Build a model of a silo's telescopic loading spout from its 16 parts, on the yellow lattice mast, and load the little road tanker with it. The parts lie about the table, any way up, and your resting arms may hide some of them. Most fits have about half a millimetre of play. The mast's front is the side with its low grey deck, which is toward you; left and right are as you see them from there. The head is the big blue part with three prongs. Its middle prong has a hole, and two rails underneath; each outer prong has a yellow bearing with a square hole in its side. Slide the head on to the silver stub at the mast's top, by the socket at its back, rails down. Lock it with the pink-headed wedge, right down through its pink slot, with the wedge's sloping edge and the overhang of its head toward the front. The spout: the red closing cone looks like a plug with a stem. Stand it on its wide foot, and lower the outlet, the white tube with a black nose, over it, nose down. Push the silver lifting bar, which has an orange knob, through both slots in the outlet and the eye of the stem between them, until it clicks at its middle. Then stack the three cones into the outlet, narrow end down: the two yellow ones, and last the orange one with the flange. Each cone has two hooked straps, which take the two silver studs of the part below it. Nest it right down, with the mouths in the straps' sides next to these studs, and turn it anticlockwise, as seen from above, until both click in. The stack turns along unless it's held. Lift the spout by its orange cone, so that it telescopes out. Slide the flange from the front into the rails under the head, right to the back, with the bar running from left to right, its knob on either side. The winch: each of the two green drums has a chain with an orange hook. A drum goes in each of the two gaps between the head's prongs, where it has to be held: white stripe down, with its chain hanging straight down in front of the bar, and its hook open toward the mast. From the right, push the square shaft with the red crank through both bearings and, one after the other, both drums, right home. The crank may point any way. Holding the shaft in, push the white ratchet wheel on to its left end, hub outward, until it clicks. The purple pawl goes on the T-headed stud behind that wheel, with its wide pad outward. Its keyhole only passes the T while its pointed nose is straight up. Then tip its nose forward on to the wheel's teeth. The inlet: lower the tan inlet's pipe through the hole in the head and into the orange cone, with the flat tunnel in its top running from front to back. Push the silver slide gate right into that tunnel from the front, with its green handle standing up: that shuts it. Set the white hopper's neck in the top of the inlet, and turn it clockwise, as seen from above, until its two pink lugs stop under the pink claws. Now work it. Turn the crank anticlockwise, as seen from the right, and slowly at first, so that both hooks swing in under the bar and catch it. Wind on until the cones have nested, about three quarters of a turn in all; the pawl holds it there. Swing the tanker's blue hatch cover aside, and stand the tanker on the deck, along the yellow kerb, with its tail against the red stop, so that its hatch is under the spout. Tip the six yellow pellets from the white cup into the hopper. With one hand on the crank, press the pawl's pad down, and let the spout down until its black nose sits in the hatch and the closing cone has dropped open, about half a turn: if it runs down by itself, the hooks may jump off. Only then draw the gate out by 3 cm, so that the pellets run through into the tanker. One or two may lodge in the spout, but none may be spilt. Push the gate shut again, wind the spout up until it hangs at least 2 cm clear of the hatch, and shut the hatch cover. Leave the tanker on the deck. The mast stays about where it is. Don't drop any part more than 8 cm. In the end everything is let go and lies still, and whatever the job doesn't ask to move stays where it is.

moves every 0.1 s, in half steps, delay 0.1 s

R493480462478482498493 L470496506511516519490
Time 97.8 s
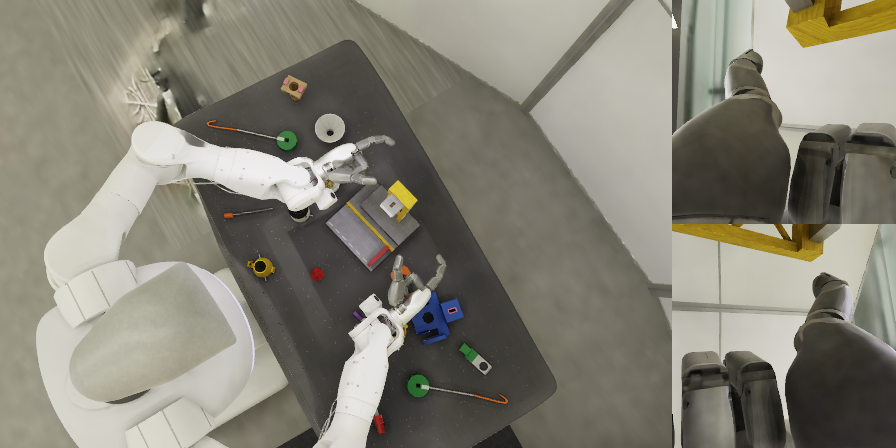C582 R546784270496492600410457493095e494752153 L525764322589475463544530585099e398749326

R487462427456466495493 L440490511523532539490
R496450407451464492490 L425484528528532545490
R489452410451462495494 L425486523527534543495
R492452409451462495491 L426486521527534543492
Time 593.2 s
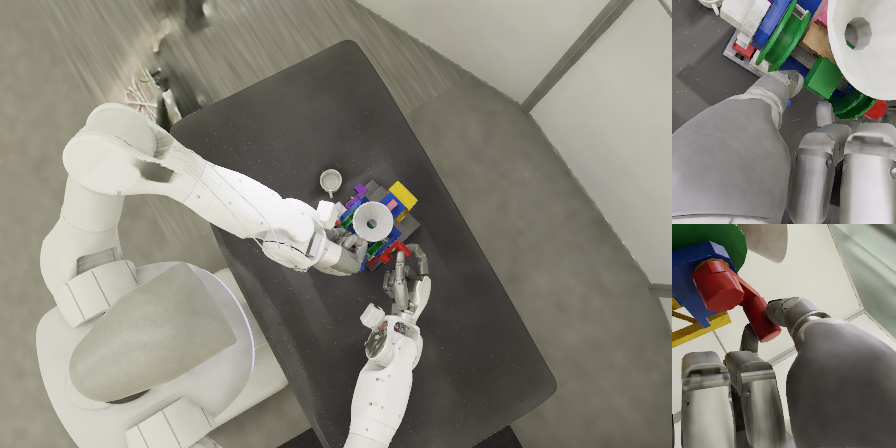C582 R536755272466465587448430451016e499734150 L508756276550570552558517420026e411675304

R498498499 L479500491493494500500
R497496498 L475506498488488500500
R498496499 L475506503488486500500
R498498499 L475508505486486500506
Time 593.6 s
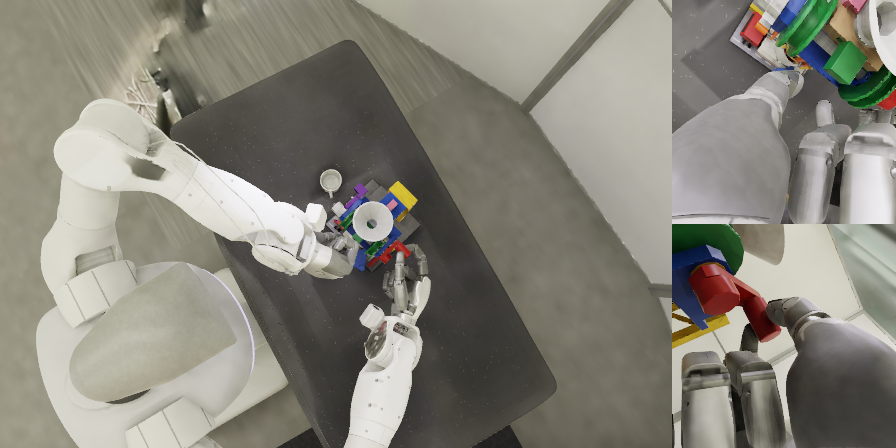C582 R535755271466465587448430451016e499734150 L503756274547572550562513423026e408675306

R498496496 L476508511484484499506
R498496496 L477510514484482499500
R498498499 L485508509490488501500
R497498498 L483508508490488501507
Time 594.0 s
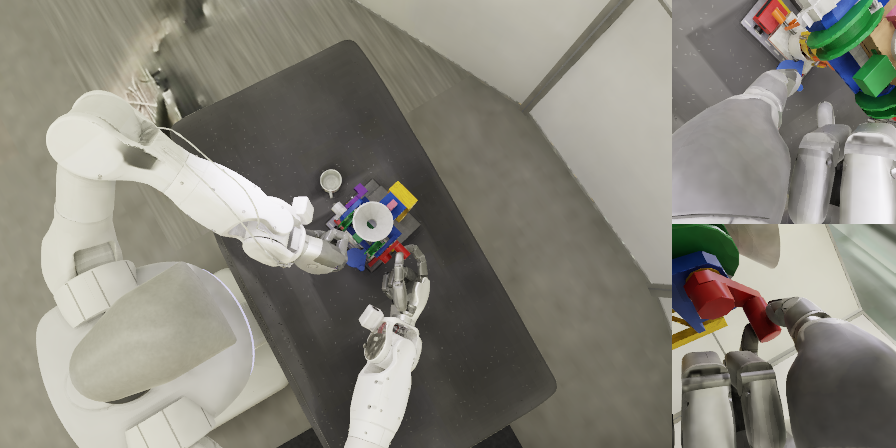C582 R535754271465465587448430451016e499733149 L499758276542577547571505430030e404677310

R496496495 L479510510486484500507
R496494495 L478510512483482501500
R497496498 L485506509488488500500
R496496495 L485508509488488500506
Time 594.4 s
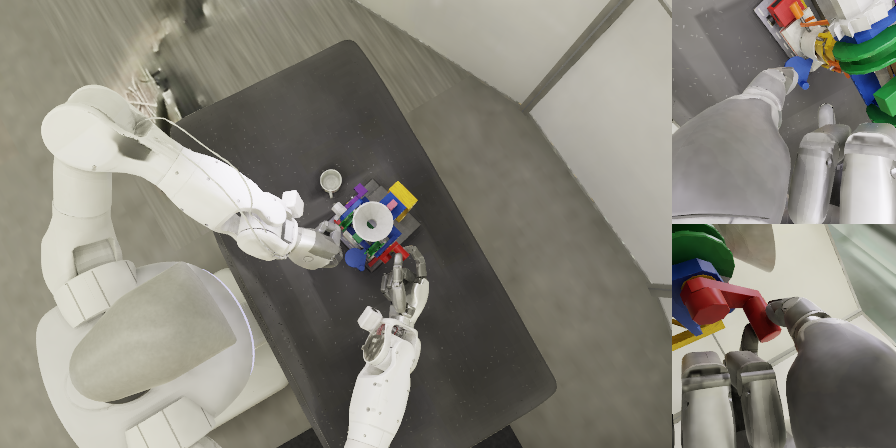C582 R534753270466465587448430451016e499733148 L495760278537582544578498437036e400679314

R494494494 L481514511484484499506
R493494493 L479516515484482499500
R496496495 L486508510490490501500
R496496495 L491510511488490500507
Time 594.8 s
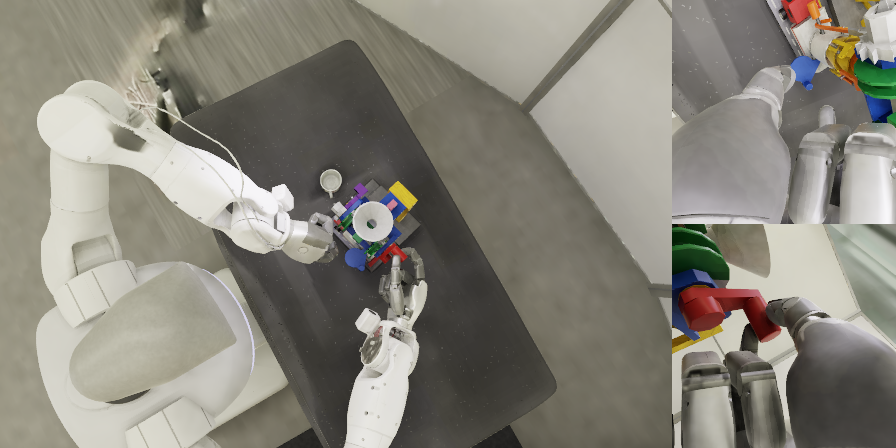C582 R533752269465465587448430451016e498732146 L491762280533586539584492446041e397682318

R493496493 L489516514484484499507
R491496492 L486520517483482501500
R494496494 L491512511490488501500
R494498494 L493512510488488500506
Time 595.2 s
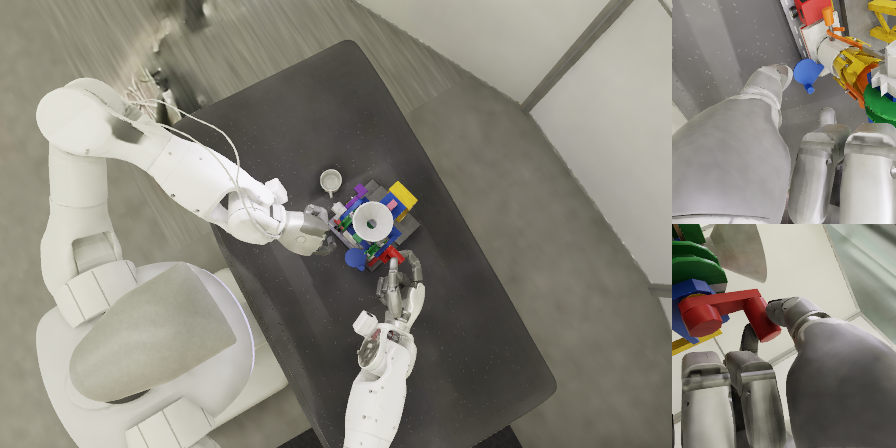C582 R531751268466465587448430451016e498732144 L489765283529590534589487456047e394685321

R493498493 L493518515486486500506
R492498490 L491520518484484499500
R494498494 L492514512488488500500
R494498494 L492514512488488500507
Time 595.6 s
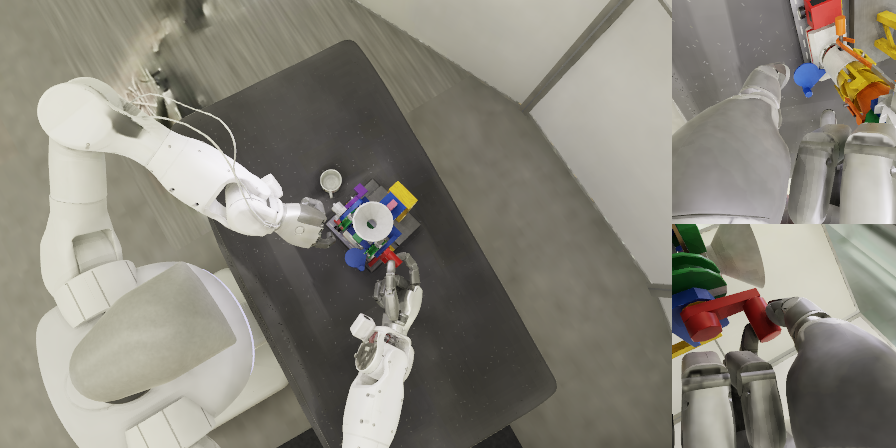C582 R530750266465465587448430451016e497731142 L487768286526592528593483467051e391689324

R493500493 L493518515486484500507
R492500490 L492520516483482501500
R494498494 L493514510488488500500
R494500494 L494514513488490500507
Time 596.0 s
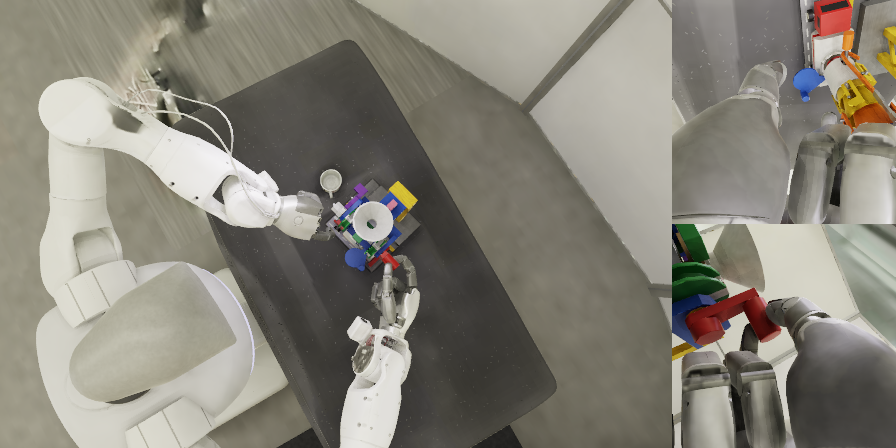C582 R528750265465465587448430451016e496731140 L486772289523595521596481479057e389693327

R493502493 L492518516484486499507
R492502490 L491520518484482499500
R494500494 L492514512488488500500
R494502494 L493516510488488500500
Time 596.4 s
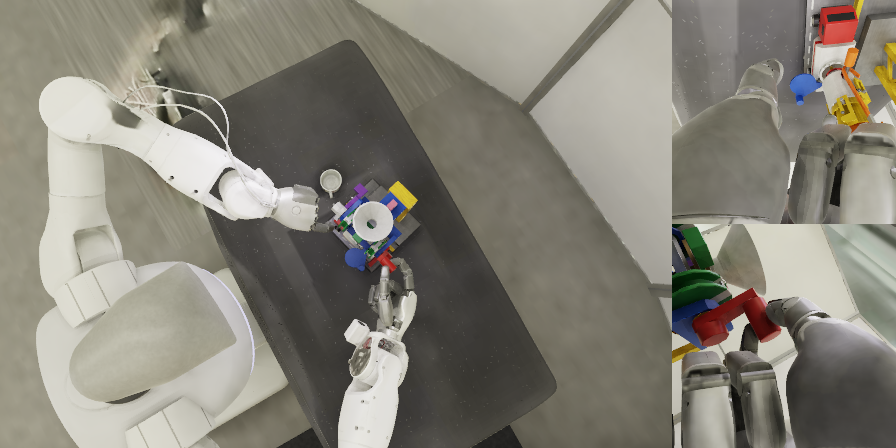C582 R526751263466465587448430451016e495731139 L484775293522596514597479491063e386696329

R493502493 L493520515486484500500
R492504490 L491520518484484499500
R494502494 L494514513488488500500
R496502495 L500516512488488500500
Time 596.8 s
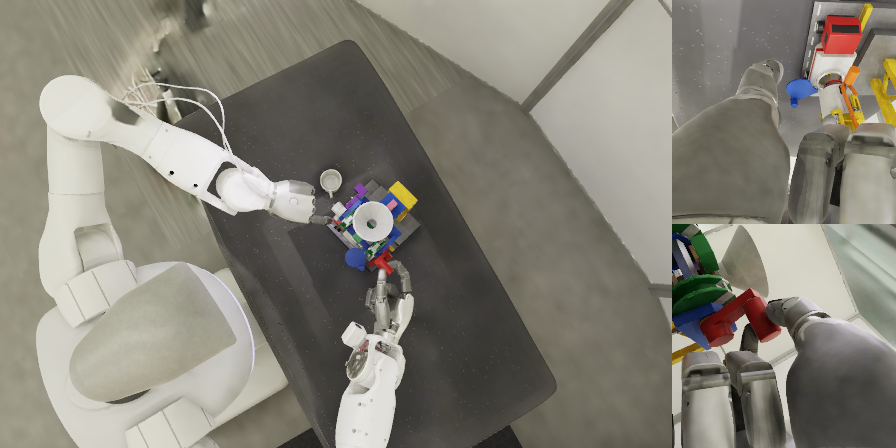C582 R525752262466465587448430451016e495731137 L483779296521597507598479503063e383700330

R494504494 L501520513484484499500
R493506493 L499522516484482499500
R494504494 L500516512488488500500
R496504495 L503516509490490501500
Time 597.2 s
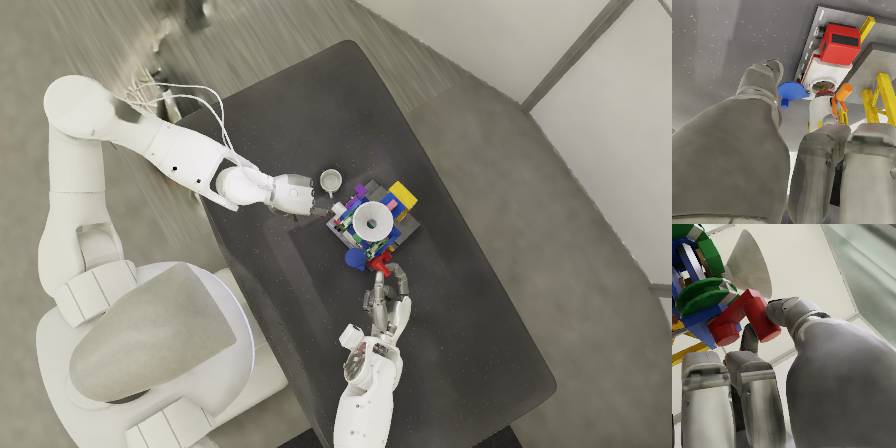C582 R524753261466465587448430451016e494731136 L483783299521598499596479516063e382703332

R496506495 L510520511487486499500
R494506494 L511524512487484499500
R494506494 L509520508488488500500
R496506495 L510520507488488500500
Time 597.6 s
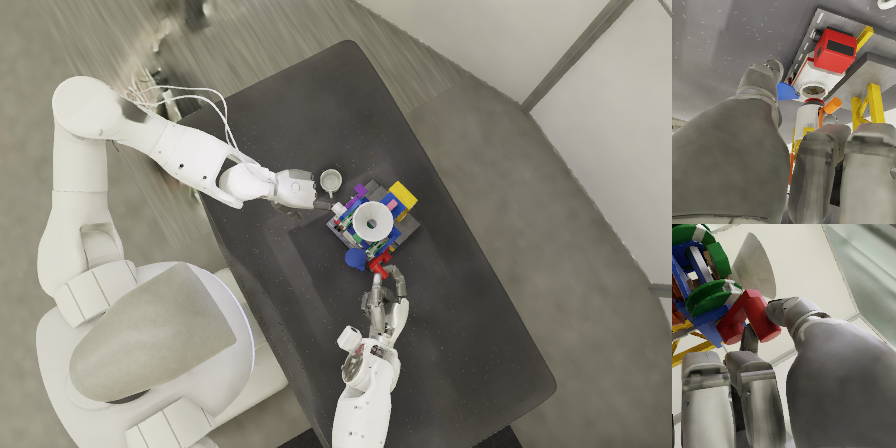C582 R523755260466465587448430451016e494732136 L484787301522597493594481528063e384706332

R498504496 L513522509486488500500
R497506498 L513522509486488500500
R495506497 L513522509488486500500
R497504498 L508514505493490500500
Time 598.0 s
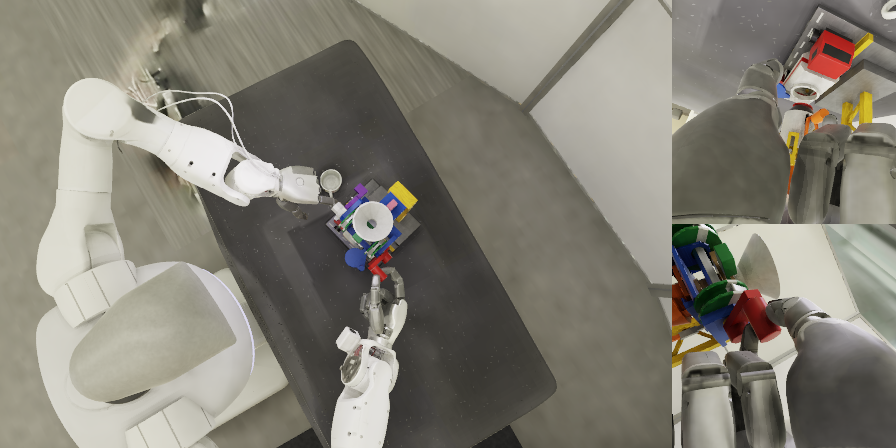C582 R522756259466465587448430451016e493732135 L487792303523596486591484538063e386709333

R497504498 L508514505491492499500
R498506496 L512518508488488500500
R498508496 L513524509488488500500
R497508498 L515522507487488499500
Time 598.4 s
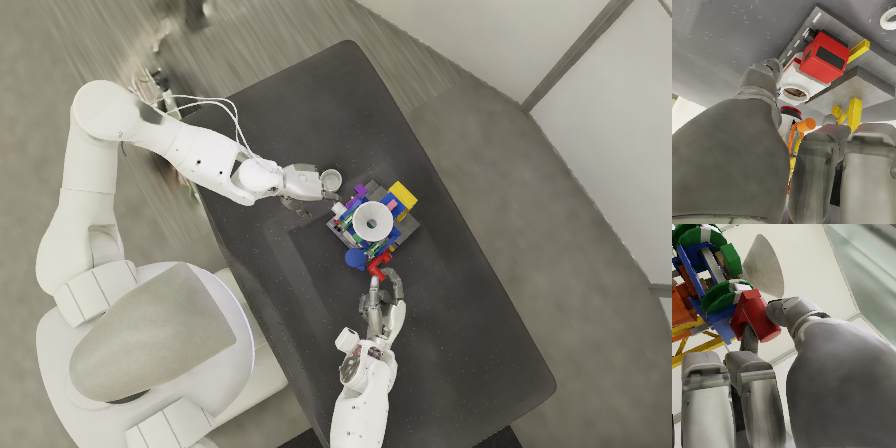C582 R522758258466465587448430452016e493732135 L489796305524595481588487547063e389711333

R497504498 L508514503491492499500
R498506499 L511514502493492500500
R498508499 L515518503491490499500
R498508499 L513520501491490499500
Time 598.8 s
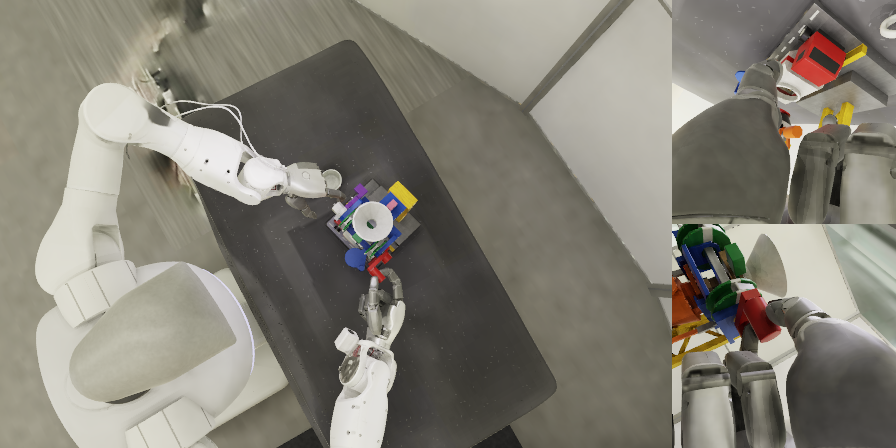C582 R521759258466465587447430451016e493733136 L492799306526593476584490554063e391714333

R498506499 L513518501490490501500
R498506499 L512516500491492499500
R498506499 L509512501494494498500
R498506499 L509512501493494500500
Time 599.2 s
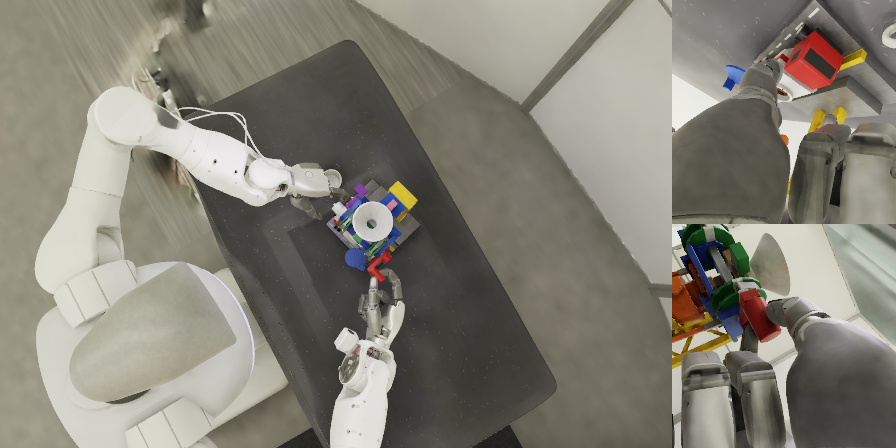C582 R521760258466465587447430451016e494733136 L494803306528592472580494560063e394717332

R498506499 L511510498493494500500
R498506499 L509510497496494500500e518498495
R498506499 L508508498e518496495
R498506499 L508506498496498500500
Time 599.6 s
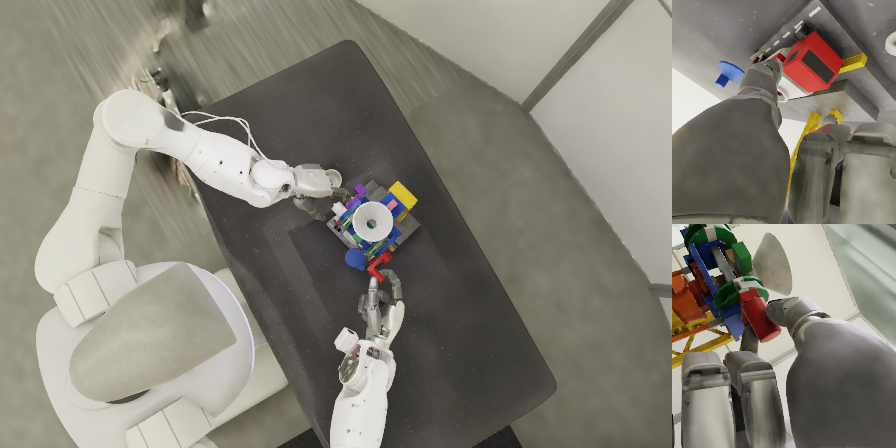C582 R521761258466465587447430451016e494734136 L496805306529591470577496563063e397718332

R498504499 L506506499496496500500
R500504500 L506506499
R500506500 L506506499498496499500
R498506499 L506506499496496500500
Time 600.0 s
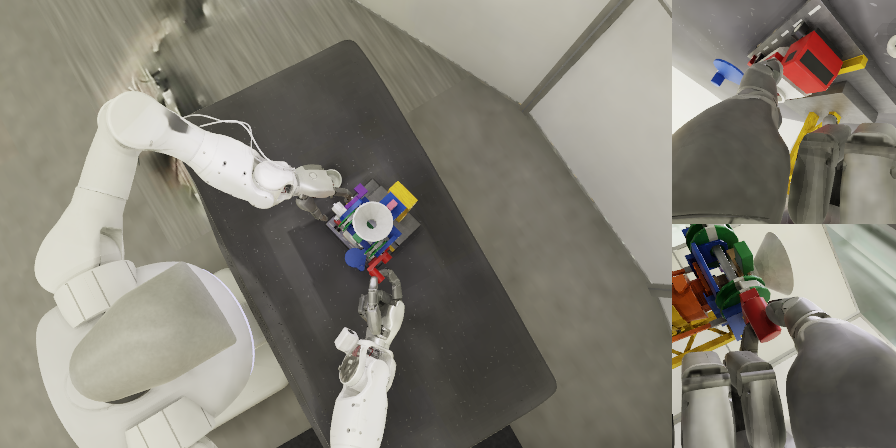C582 R521761258466465587448430451016e494734136 L497807306530590469576497565063e398719331

L506506499
L506506499497498501500
R500504500 L506506499
R500506500 L506504499497498498500
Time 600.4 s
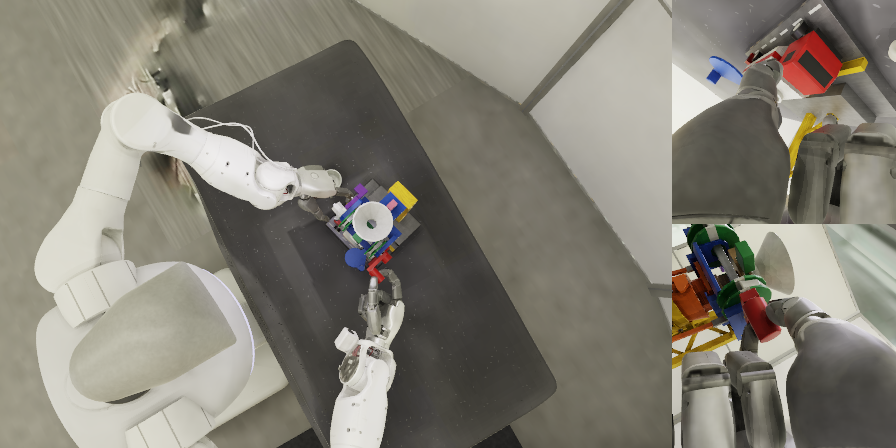C582 R521762258466465587448430451016e494734136 L498808306531589467574499567063e400720331

R498504499 L506504499497496498500
R498504499 L506506499e513494494
R500504500 L506506499497498501500e515492495
R500504500 L506502499
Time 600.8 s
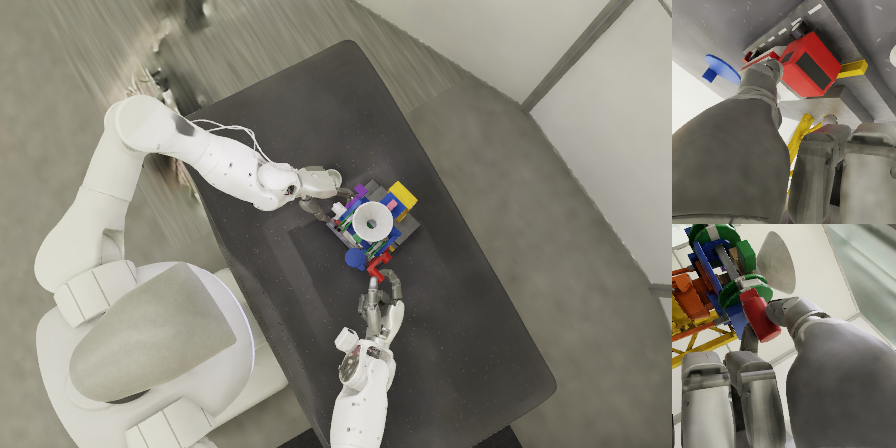C582 R521762258466465587447430451016e494734137 L499809306532589466573500568063e401721331

R498504499
hold
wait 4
R500504500 L502506497
R502506501 L504514493
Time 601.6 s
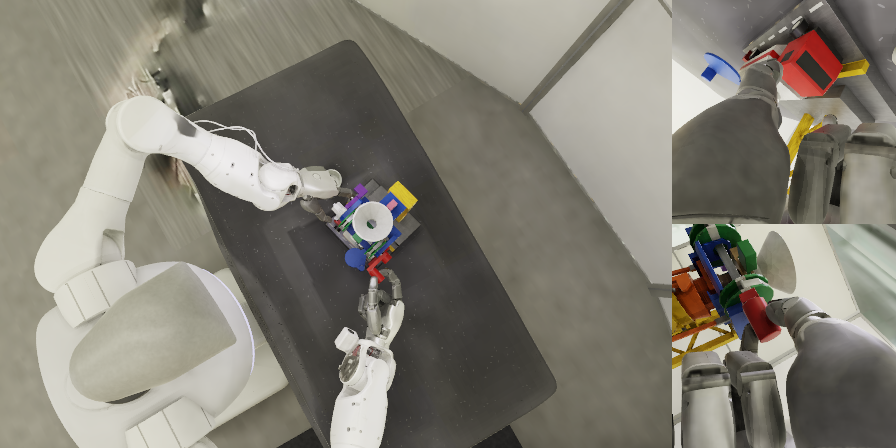C582 R521762258466465587448430451015e494734137 L500810306532588466573500569063e402721330

R501508503 L504514493
R502506504 L504512493
R502504504 L504512493
L502508497
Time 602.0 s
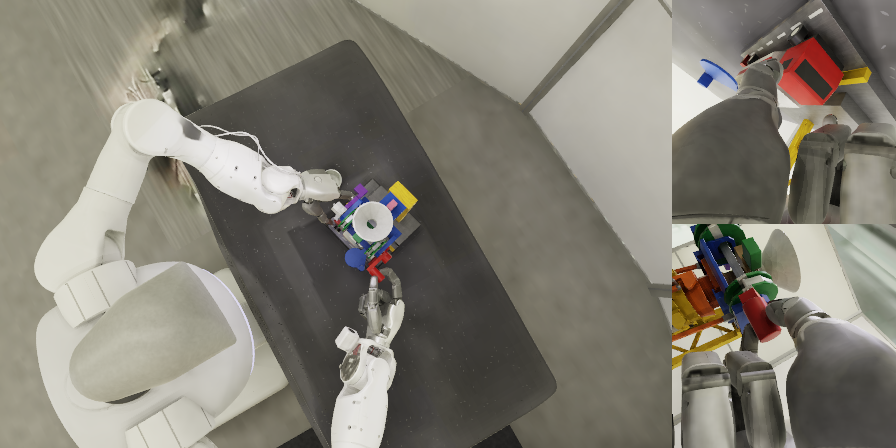C582 R522764259465465587448430451015e494735137 L500813305532588466573500569063e404722330

R502502501 L502506497
L504506498
R502502501 L504508498
L502508497e514496493
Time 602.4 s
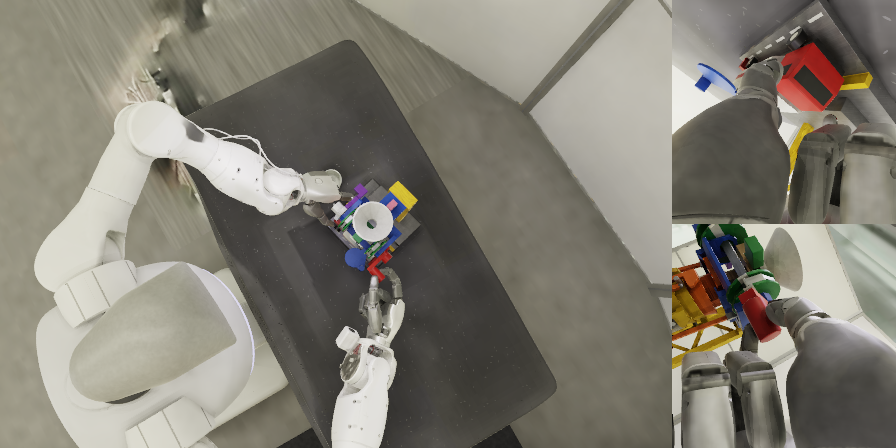C582 R522764259465465587448430451015e494735138 L501814304532588466573500569063e406723329

R500502500 L503506495e516494494
R502502501 L505504496502498501500
L502506497
R502502501 L501506498
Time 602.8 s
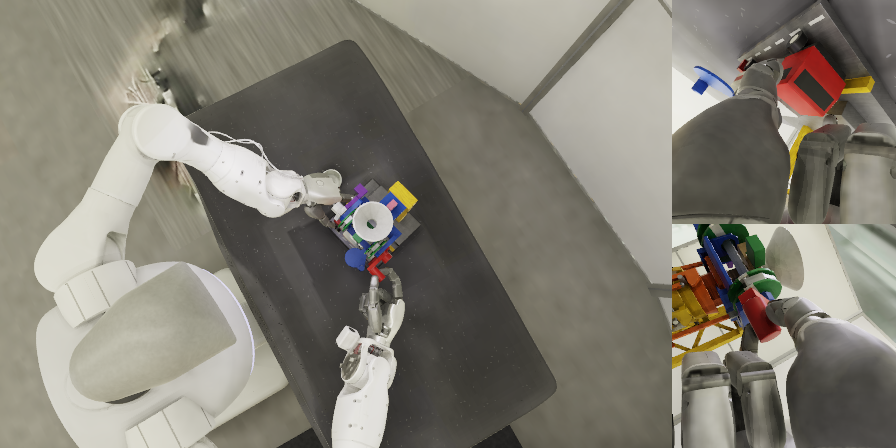C582 R522765259465465587448430451015e494735138 L502816303532589466572501569063e408723328

L501506498
R502502501 L501506498
L502506497
R502504501 L502506497
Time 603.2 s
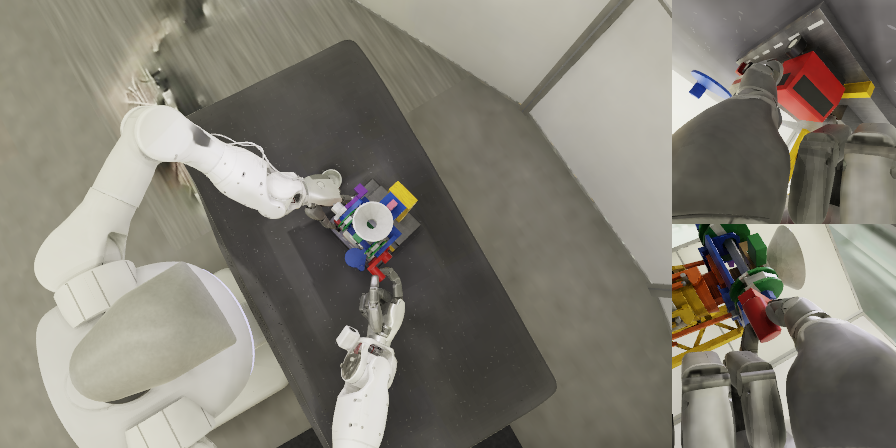C582 R522765259465465587448430451015e495735138 L502817303532589466572501569063e409723328

R502504501 L502506497
R502504501 L504506498
L503504499
L500502500501500498495
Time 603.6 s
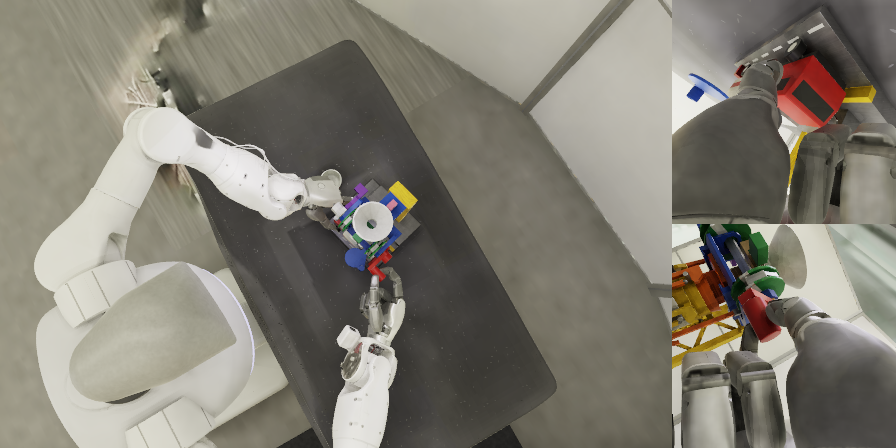C582 R522766259465465587448430451015e495736139 L502818302532589466572501569063e410724327

L500500500501500498495
L500500500500500500492e507492497
L500500500500500500492e507492497
L501498498500502500492
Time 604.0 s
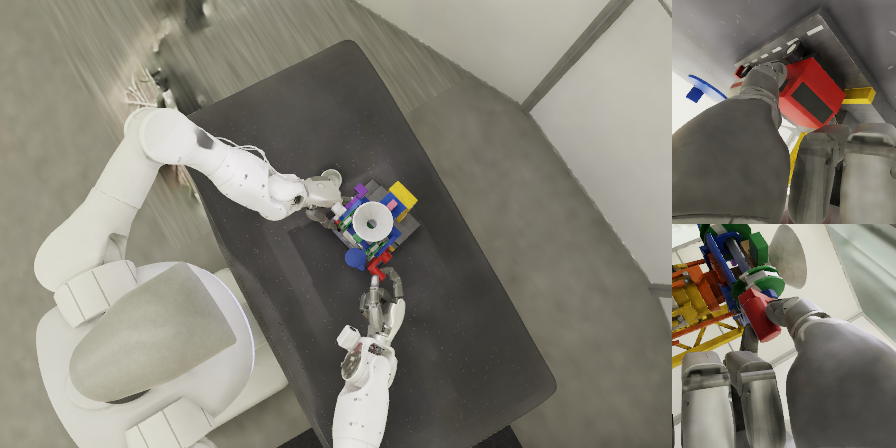C582 R522766259465465587448430451015e495736139 L502818302532589467572500569056e410724327

L500500500500500500492
L500500500500500500492
L500500500500500500492
L500500500502500501495
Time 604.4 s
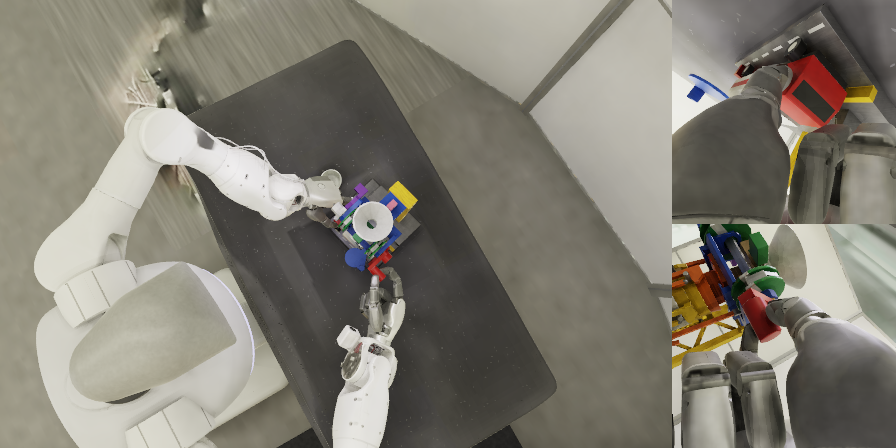C582 R522766259465465587448430451015e495736139 L502818302532589466572500569048e411724327

L500500500502500501495
L499500502500500500506
hold
hold
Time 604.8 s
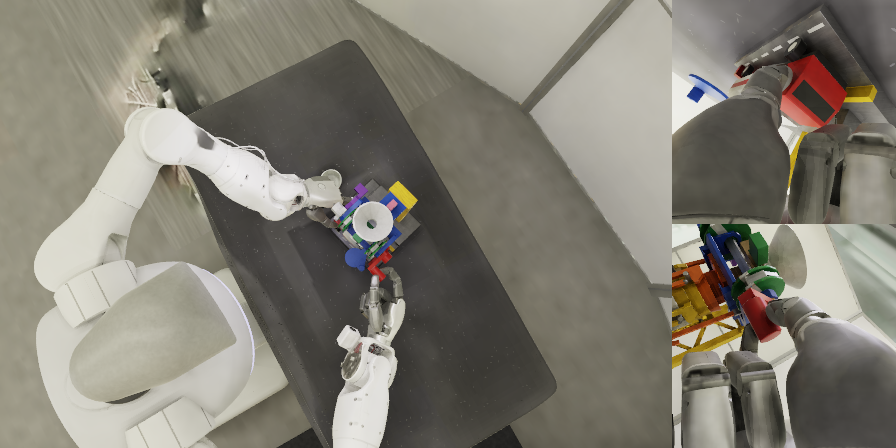C582 R522766259465465587448430451015e495736139 L502818302532589467572500569048e411723327

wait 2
R500500500
R500498500
R498496499
R498494499
R500496500500500500522
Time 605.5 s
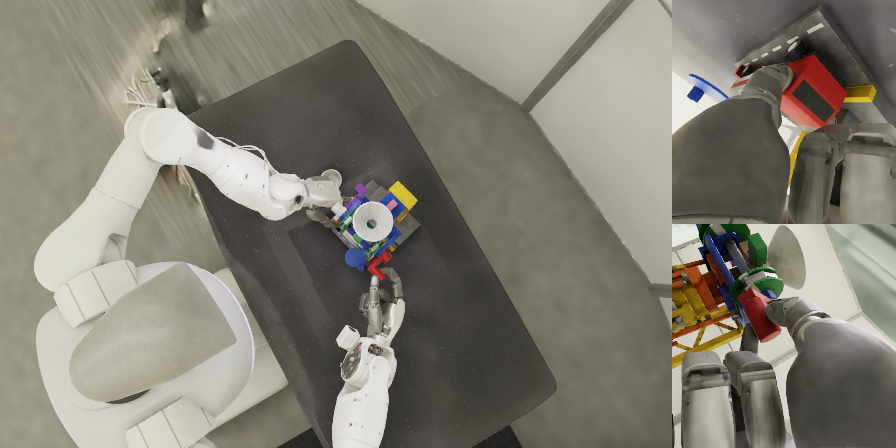C582 R522765259466465587448430451015e495735139 L502818302532589467572500569048e411724327

R500500500500500500522
R500500500500500500512
hold
hold
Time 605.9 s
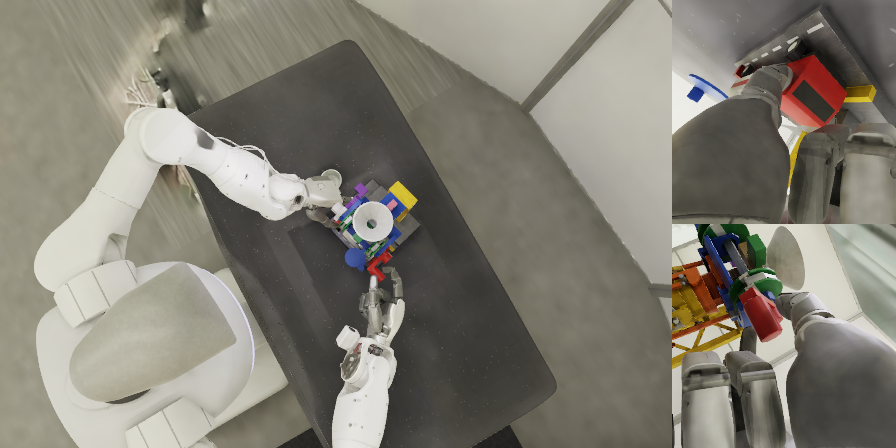C582 R522765259466465587448430451032e494735138 L502818302532589467572500569048e411724327

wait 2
R511510476
R519520453
R514538459494502491500
R508550477489502483500
R498566499482502472495
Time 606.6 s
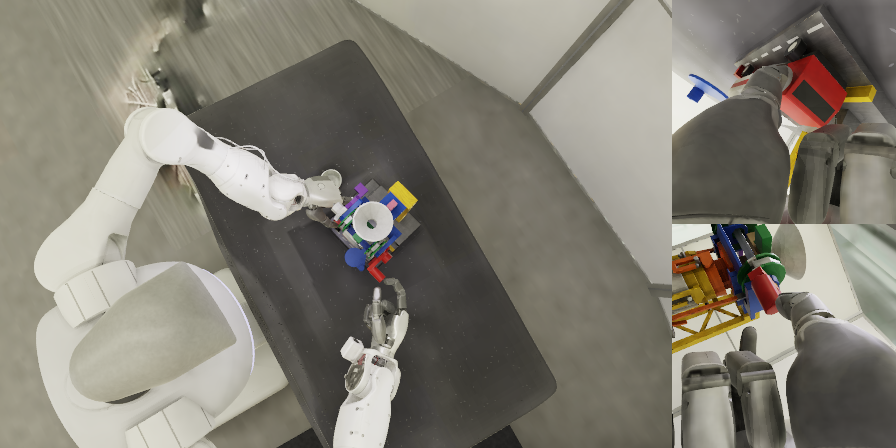C582 R525771252464469588445431453032e493736136 L502818302532589467572500569048e411724327

R490578515477504461495
R487582520476504460492
R487584520477504461492
R487582520478504460492
